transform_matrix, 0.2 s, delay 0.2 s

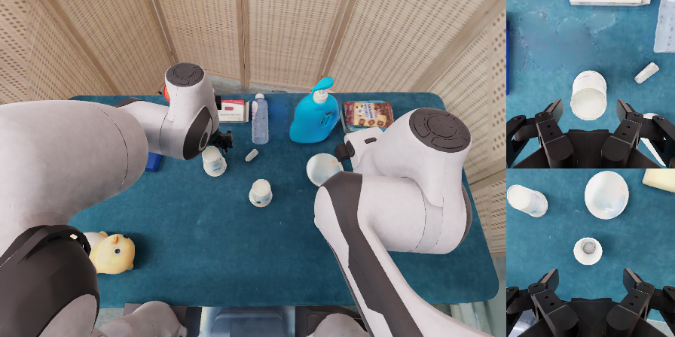R 330 -220 241, 1 0 -100, 33 -94 0, 85. L 490 138 121, 0 1 -100, 8 -100 -1, 72. Camera 153 -11 849, 37 2 -93, 6 -100 0
right matrix: 0.943 0.334 0.006 0.330 0.334 -0.943 -0.002 -0.220 0.005 0.004 -1.000 0.241; gripper: 0.085
left matrix: 0.997 0.077 0.001 0.490 0.077 -0.997 0.005 0.138 0.002 -0.005 -1.000 0.121; gripper: 0.072

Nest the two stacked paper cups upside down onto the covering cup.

left matrix: 0.997 0.079 -0.002 0.487 0.079 -0.997 0.006 0.139 -0.001 -0.006 -1.000 0.121
